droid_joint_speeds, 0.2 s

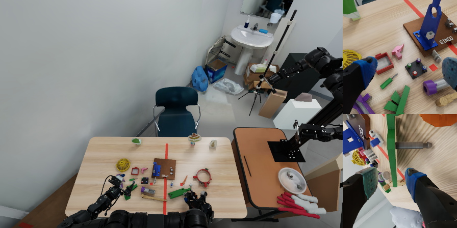R joints -20 3 25 83 76 -5 -65, 198 -147 54, 54 59 -60, -62 -20 -76, 28. L joints 36 -81 12 105 -58 -4 -18, 273 207 195, 77 -47 -44, -53 -85 0, 74. Camera -68 -62 1273, 62 0 -78, -1 -100 -1

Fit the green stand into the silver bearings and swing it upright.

[0.15, -0.06, -0.05, -0.27, -0.03, 0.17, 0.14, 0.70, -0.03, 0.04, 0.01, -0.05, 0.05, -0.04, -0.02, 0.19]
